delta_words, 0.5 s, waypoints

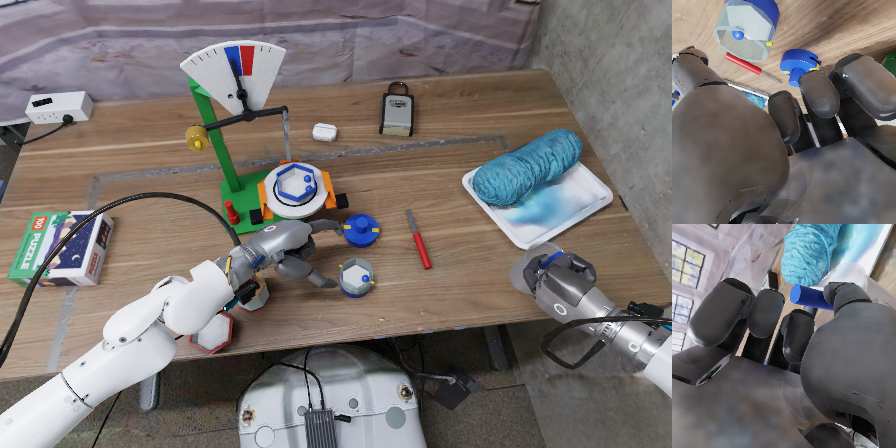R 402 670 311, 32 31 90, 93 5 -35, 12, tips -40 -154 232, -40 -175 234, -14 -136 142, 7 -136 145, 23 -142 130. L -9 684 319, 66 75 -7, 11 0 99, 92, tips -48 114 231, -50 222 232, -12 139 144, 10 141 147, 28 145 133. Camera 788, 0 86 50, 100 0 0

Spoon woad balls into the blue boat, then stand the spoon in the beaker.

R down 5 near 1 tipaway 0 open 25t494512504i497489503m500500500l500500500 L right 0 open 2t500500500i500499500r500500500
